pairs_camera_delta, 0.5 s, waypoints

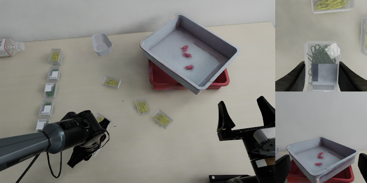R 264 34 513, -14 -88 46, 99 -12 8, 100. L -151 175 654, -16 41 90, 57 -71 42, 42. Camera 721, 1 -49 -87

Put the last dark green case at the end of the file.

R: position x=+0 y=+0 z=+0 rotation rx=+0.1 ry=+0.0 rz=+0.0 | L: position x=-105 y=+4 z=-4 rotation rx=-0.4 ry=+16.6 rz=+29.2 grip=-42
